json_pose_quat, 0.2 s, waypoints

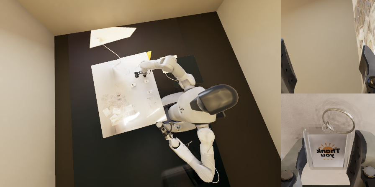R 360 -508 22, 0 0 -100, 7 -100 0, 43. L 344 86 175, 47 -88 0, 0 0 -100, 69. Camera 505 16 1307, -4 -22 -97, -98 18 0
{"right": {"position": [0.360, -0.508, 0.022], "rotation": [0.000, -0.999, -0.033, 0.001], "gripper": 0.043}, "left": {"position": [0.344, 0.086, 0.175], "rotation": [0.171, -0.173, 0.687, -0.685], "gripper": 0.069}}

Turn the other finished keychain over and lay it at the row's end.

{"right": {"position": [0.361, -0.508, 0.018], "rotation": [-0.001, -0.999, -0.033, 0.000], "gripper": 0.026}, "left": {"position": [0.345, 0.090, 0.178], "rotation": [0.172, -0.173, 0.685, -0.686], "gripper": 0.070}}
